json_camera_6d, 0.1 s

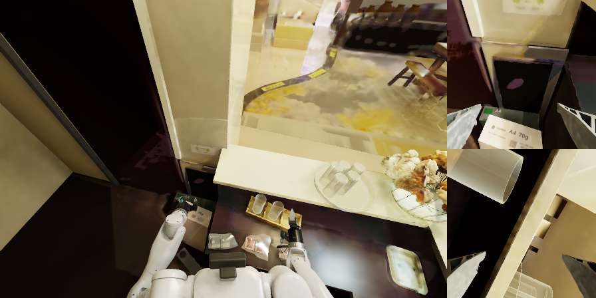R 378 353 1030, 15 -76 63, -40 -63 -67, 82. L -209 299 1133, 7 -27 96, 100 7 -5, 83. Camera 1228, 2 -65 -76
{"right": {"position": [0.378, 0.353, 1.030], "rotation": [-0.907, 0.153, 0.393, -0.395, -0.633, -0.666], "gripper": 0.082}, "left": {"position": [-0.209, 0.299, 1.133], "rotation": [0.057, -0.959, -0.277, 0.996, 0.074, -0.051], "gripper": 0.083}}

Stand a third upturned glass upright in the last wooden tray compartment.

{"right": {"position": [0.424, 0.322, 1.002], "rotation": [-0.964, -0.242, 0.112, 0.040, -0.545, -0.838], "gripper": 0.083}, "left": {"position": [-0.209, 0.299, 1.133], "rotation": [0.057, -0.959, -0.277, 0.996, 0.074, -0.051], "gripper": 0.083}}
